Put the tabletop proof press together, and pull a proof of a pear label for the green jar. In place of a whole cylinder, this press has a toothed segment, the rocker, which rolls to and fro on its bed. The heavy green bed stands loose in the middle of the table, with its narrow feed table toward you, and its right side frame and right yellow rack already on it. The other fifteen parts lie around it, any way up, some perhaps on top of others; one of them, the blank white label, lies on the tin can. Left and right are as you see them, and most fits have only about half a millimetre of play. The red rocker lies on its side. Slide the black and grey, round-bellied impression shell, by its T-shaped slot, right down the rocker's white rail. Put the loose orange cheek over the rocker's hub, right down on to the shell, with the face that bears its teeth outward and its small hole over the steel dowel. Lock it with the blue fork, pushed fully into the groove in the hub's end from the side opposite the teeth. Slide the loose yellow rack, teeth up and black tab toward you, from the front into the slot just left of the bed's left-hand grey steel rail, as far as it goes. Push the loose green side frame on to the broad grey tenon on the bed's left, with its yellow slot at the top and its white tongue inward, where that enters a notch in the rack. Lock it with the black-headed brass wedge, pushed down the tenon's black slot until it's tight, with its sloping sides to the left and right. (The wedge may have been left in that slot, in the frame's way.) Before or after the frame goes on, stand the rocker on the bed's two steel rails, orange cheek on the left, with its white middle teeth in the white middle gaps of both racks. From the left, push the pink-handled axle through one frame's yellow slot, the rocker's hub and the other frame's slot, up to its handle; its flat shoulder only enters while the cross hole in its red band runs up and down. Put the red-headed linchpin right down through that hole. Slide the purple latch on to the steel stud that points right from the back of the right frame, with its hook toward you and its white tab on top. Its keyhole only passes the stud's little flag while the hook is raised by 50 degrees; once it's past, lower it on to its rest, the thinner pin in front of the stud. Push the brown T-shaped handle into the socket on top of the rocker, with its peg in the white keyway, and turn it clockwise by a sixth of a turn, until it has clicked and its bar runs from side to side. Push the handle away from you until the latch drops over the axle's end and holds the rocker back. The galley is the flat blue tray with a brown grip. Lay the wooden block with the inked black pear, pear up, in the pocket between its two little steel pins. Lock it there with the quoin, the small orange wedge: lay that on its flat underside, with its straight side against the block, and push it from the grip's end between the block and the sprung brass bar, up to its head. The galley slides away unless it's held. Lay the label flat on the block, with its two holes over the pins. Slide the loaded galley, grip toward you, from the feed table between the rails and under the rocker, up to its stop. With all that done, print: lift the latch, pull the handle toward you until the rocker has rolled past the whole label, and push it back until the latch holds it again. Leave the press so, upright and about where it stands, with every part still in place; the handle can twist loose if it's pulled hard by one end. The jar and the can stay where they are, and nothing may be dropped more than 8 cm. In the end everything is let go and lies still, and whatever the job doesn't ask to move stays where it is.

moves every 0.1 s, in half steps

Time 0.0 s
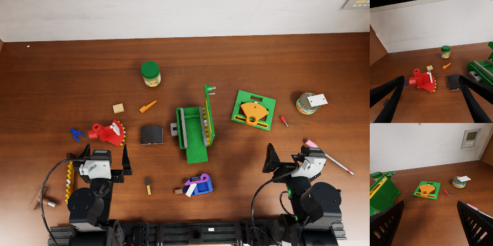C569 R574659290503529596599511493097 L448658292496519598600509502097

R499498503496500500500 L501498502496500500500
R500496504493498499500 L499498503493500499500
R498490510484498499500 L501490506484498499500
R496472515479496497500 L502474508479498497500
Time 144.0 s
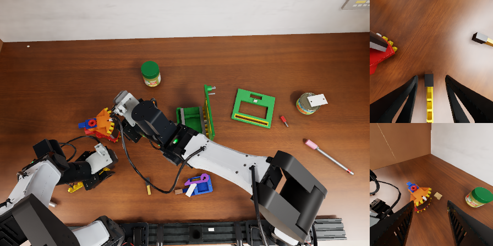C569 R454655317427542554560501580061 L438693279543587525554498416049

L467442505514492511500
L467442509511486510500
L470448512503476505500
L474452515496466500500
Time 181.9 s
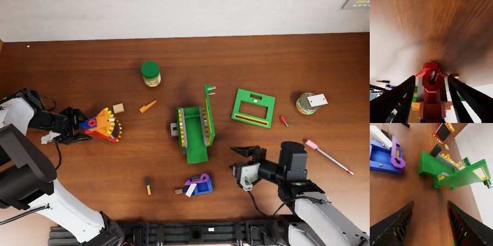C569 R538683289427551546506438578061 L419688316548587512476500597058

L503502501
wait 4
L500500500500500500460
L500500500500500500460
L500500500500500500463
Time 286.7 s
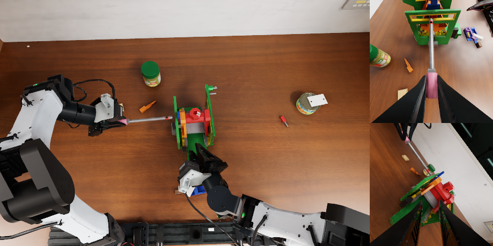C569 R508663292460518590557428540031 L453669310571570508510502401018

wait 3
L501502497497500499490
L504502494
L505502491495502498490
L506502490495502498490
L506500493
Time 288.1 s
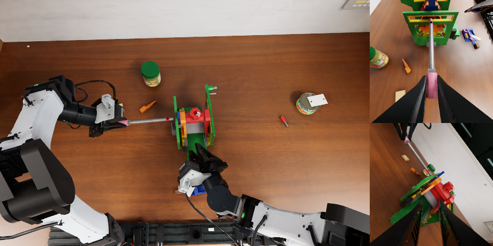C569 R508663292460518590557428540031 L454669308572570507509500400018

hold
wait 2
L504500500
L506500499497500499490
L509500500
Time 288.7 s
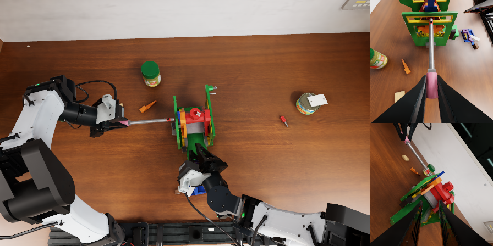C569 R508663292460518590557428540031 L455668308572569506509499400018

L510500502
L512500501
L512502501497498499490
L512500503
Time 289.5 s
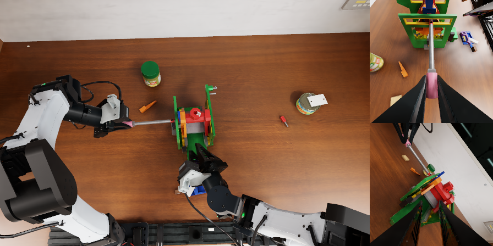C569 R508663292460518590557428540031 L458669308572569504509496400018

L509496505
L509496505
L509498505
L509498505
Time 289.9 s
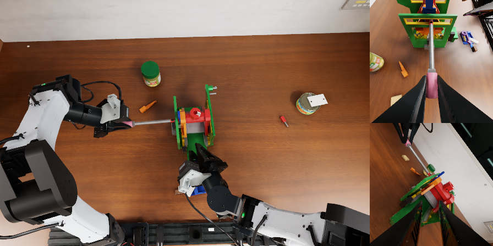C569 R508663292460518590557428540031 L458669308572570504509497400018

L509498505
L508498503
L508498503
L508500503
L508500503
L508500503
L508500503
L508500503
L504500505
L503500505
L499500507496500497490
L497500508
L496500511
L497500512
L497500512
L496500511
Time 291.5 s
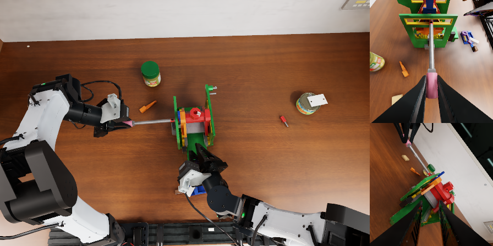C569 R508663292460518590557428540031 L458668308571570504509497400018

L498500510
L499500507
L495500504
L495498503
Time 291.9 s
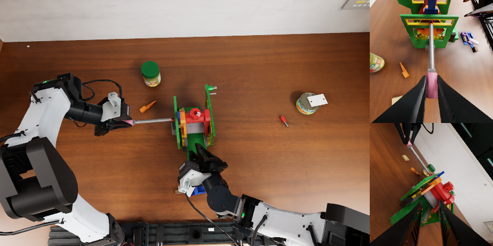C569 R508663292460518590557428540031 L458669309572569503508496400018

L495498503
L496498502
hold
L500500500500500500508
L502498499
L504498500
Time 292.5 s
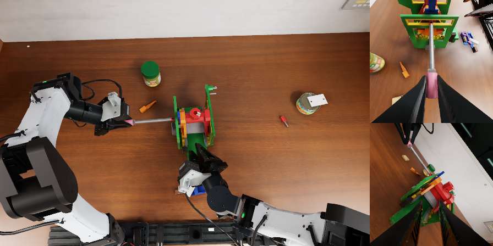C569 R508663292460518590557428540031 L458669309572569503508496400018

L506498499
L506498499
L508498498
L508498498
L506498499
L506498499
L504498500
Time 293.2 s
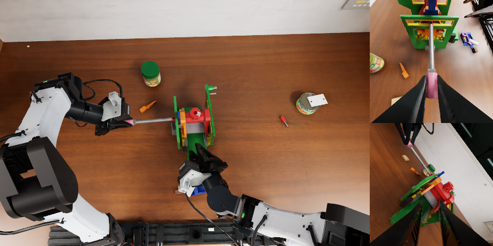C569 R508663292460518590557428540031 L459668309572569503509495400018

L504498498
hold
hold
hold
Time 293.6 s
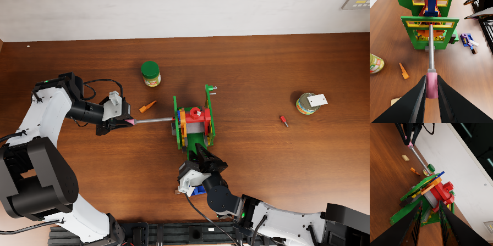C569 R508663292460518590557428540031 L459668309573569503509495401018

L500500496
L500500496
L500502496
L500502496
L500504496
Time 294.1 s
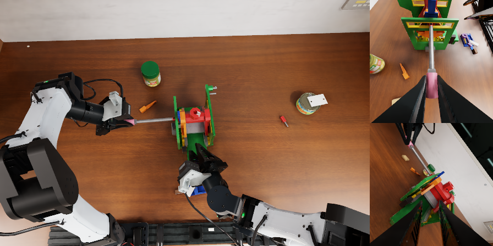C569 R508663292460518590557428540031 L459668309572569504509496400018

L498504496
L499504498
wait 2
L502502499
L504502498500500500500
L511502499
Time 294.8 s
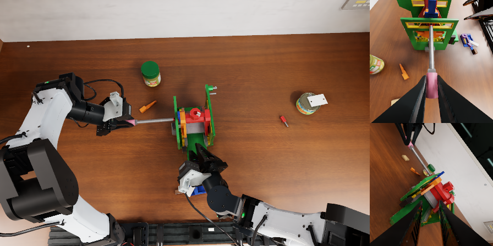C569 R508663292460518590557428540031 L460668309573569504509496400018

L518500500
L522500500
L522500499
L518500500
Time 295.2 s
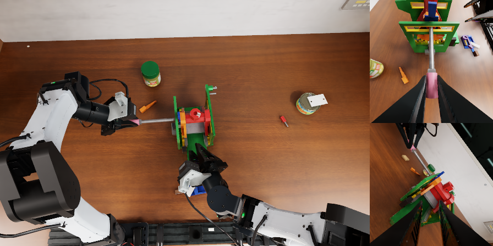C569 R508663292460518590557428540031 L463668309573569504508497400018

L517500499
L516500501
L513500498
L511500499
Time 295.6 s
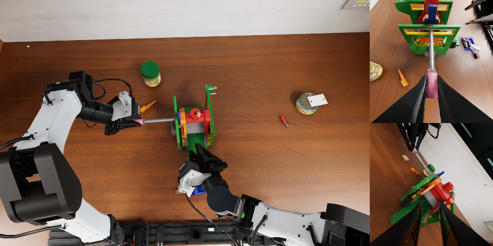C569 R508663292460518590557428540031 L466668309573569504509496400018

L509500500
L506500499
L504500500
hold
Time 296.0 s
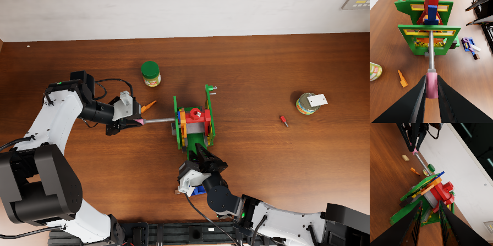C569 R508663292460518590557428540031 L466668309572569504509496401018

hold
L504500500502500499500
L507500501506500499500
L515500499
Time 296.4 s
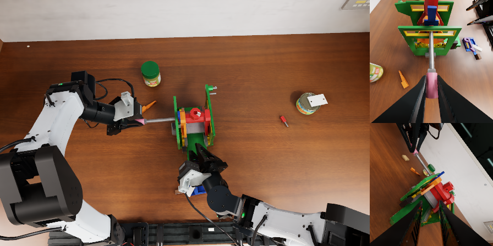C569 R508663292460518590557428540031 L467668309572569505509498400018

L522500499
L527500501
L529500500
L527500501
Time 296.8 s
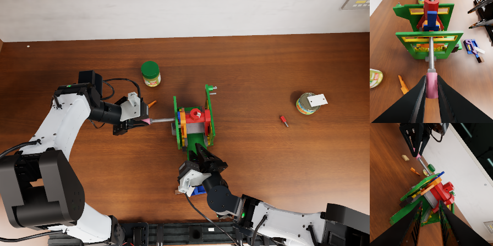C569 R508663292460518590557428540031 L472668310572569506508499400018

L522498500
L518498500
L516498501
L514498502
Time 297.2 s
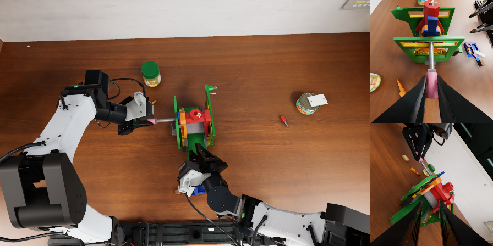C569 R508663292460518590557428540031 L476668310573569505509499400018

L512498503
L510498502
L507498501
L504498500
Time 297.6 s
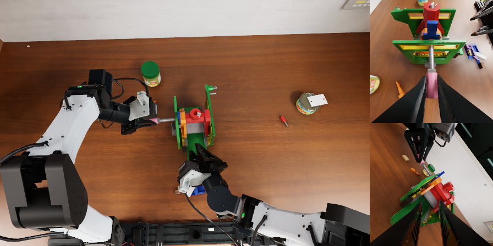C569 R508663292460518590557428540031 L477668310573569505509498400018

hold
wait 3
L501498502
L503498501503502501500
L510498502
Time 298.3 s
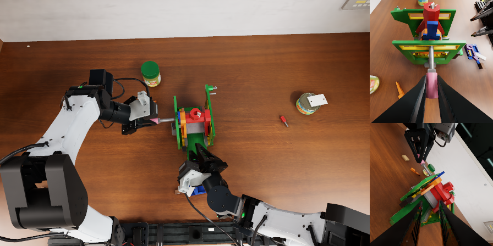C569 R508663292460518590557428540031 L478668310572569506509498400018

L516498501504502500500
L525498501
L529498502
L531498501
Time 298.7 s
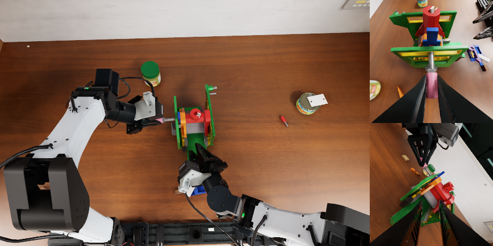C569 R508663292460518590557428540031 L482669311572569506508501400018

L527498501
L522498500
L518498500
L516498501
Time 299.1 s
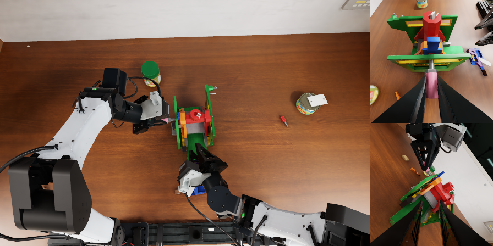C569 R508663292460518590557428540031 L486669311572569506508500400018

L516498501
L514498502
L512498501
L505498502
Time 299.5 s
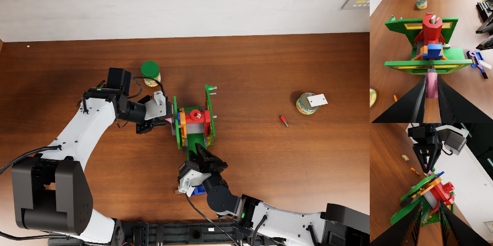C569 R508663292460518590557428540031 L488669311572569506508500400018

L502498504
L499498503
L497498504
L497498504
L497498504
L497498504
L497498504
L499498503
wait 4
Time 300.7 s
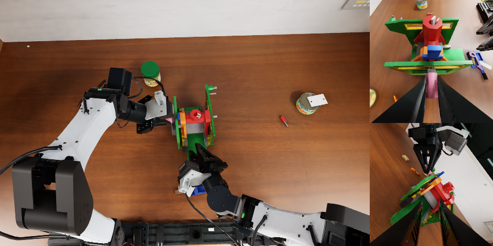C569 R508663292460518590557428540031 L489669311572569506508500400018

L501498502504498498500
L503498501
L507500497504498498500
L512500497504498498500
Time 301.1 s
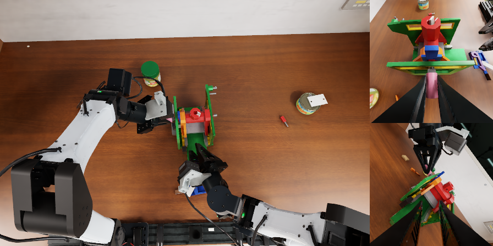C569 R508663292460518590557428540031 L489669311572568509510503400018

L514500498
L516500497
L516500497
L517500499
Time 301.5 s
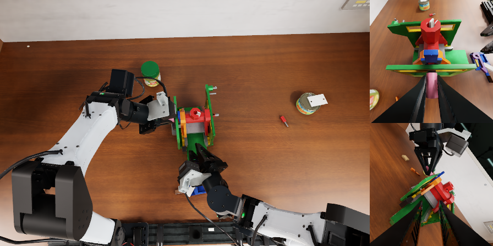C569 R508663292460518590557428540031 L490669311572568510510503401018

L513500498
L510500498
L507500497
L504500498
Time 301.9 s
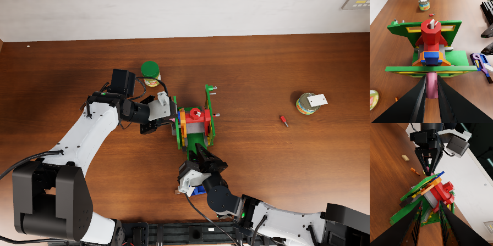C569 R508663292460518590557428540031 L491669311572569510510503401018

L505500497
L505500497
L505500497
L504500498
L504500498
L504500498
L504500498
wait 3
L502500499499500498520
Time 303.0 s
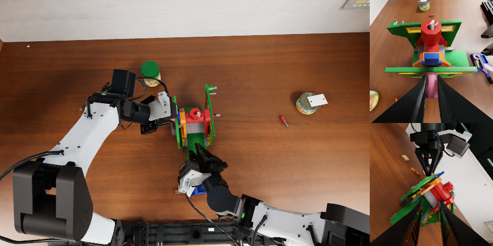C569 R508663292460518590557428540031 L491668311573568510510503401023

L502500499499500498520
L497504499498498501510
L496508500
L496508500
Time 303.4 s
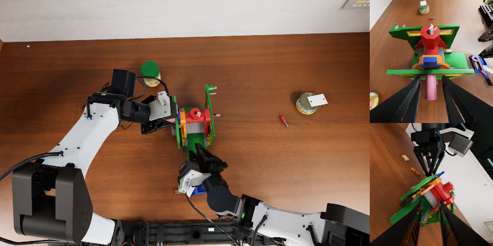C569 R508663292460518590557428540031 L492668311574567510510503401037

L496508500
R500490500500500500509 L494504501
R500480500500500500509 L494500501502500504500
R500450500 L487492502504500503500
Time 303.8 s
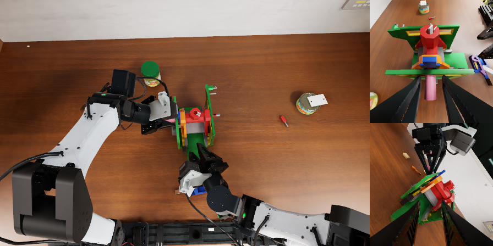C569 R509664291461521590555427541039 L492668311574567510510503401037

R497420504503500505500 L482484500506500504500
R498396510501502511500 L473474499510500502500
R505390515495506513500 L465466501514500502500
R525412524486510513500 L459466502513500500500
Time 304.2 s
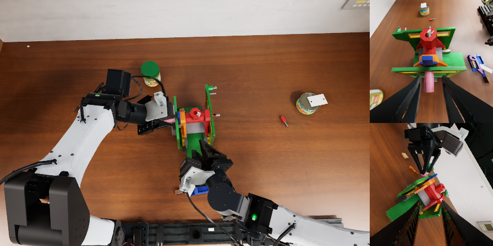C569 R511654291463526589552426543039 L489664310574566512510506401037

R540428532478516515500 L461468501513500500500
R553452537469520515500 L470476503513502500500
R556460538464522517500 L476480505512502501500
R558464539463522520500 L484488503507502501500
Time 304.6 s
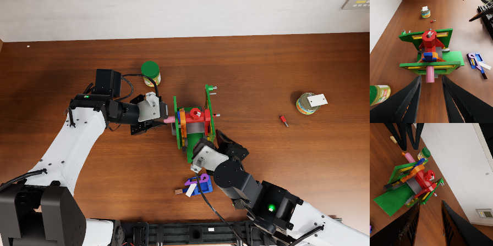C569 R523651297477544587555432549039 L486661309574565514510510401037

R556466538463522520500 L487492506
R555470536463520520500 L489494505
R553474537462518518500 L487494506
R553482537460518514500 L487494506
